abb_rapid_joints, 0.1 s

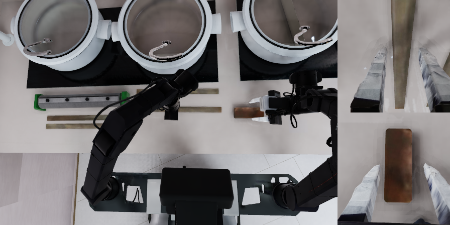R joints 0 108 -55 28 46 -89, 283 -211 43, 1 71 -70, 100 -1 1, 58. L joints -42 127 -97 54 4 -131, 295 75 16, 1 1 -100, 100 -3 1, 38. Camera 149 -2 851, 15 11 -98, 2 -99 -11
T_ROB_R: MoveAbsJ [0.2,107.6,-54.8,28.4,45.6,-88.8], vmax, fine, tool0;
T_ROB_R: g_MoveTo 58.2;
T_ROB_L: MoveAbsJ [-42.4,127.3,-97.1,54.0,4.3,-130.5], vmax, fine, tool0;
T_ROB_L: g_MoveTo 38.3;

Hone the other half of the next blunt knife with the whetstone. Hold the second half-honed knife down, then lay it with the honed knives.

T_ROB_R: MoveAbsJ [2.2,109.7,-52.5,23.6,45.3,-87.6], vmax, fine, tool0;
T_ROB_R: g_MoveTo 54.4;
T_ROB_L: MoveAbsJ [-35.3,119.7,-83.8,47.9,3.5,-124.1], vmax, fine, tool0;
T_ROB_L: g_MoveTo 39.1;
